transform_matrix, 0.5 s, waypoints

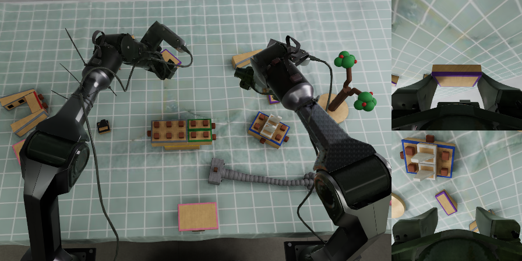R 407 -194 135, 29 -14 -95, 42 91 -1, 56. L 517 58 100, 39 -39 -83, 72 69 1, 63. Camera 3 -12 856, 38 -1 -93, -3 -100 0
right matrix: -0.862 0.419 0.285 0.407 0.395 0.908 -0.141 -0.194 -0.318 -0.009 -0.948 0.135; gripper: 0.056
left matrix: -0.572 0.723 0.388 0.517 0.609 0.691 -0.390 0.058 -0.550 0.013 -0.835 0.100; gripper: 0.063

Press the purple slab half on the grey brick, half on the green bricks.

right matrix: -0.862 0.419 0.285 0.408 0.395 0.908 -0.142 -0.194 -0.318 -0.009 -0.948 0.135; gripper: 0.057
left matrix: -0.144 0.987 0.077 0.378 0.789 0.161 -0.592 0.007 -0.597 -0.024 -0.802 0.127; gripper: 0.022
